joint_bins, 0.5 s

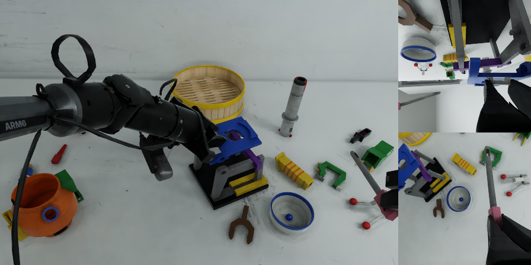R joints -7 60 -41 21 47 -1, 253 -269 167, 50 21 -84, -17 -93 -33, 12. L joints -27 109 -77 -60 29 -94, 413 -16 145, 40 -66 -63, 89 43 12, 27. Camera 14 19 515, 74 -1 -67, 0 -100 1

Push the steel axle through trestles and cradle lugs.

128 128 128 128 128 128 0 135 136 120 123 147 121 42
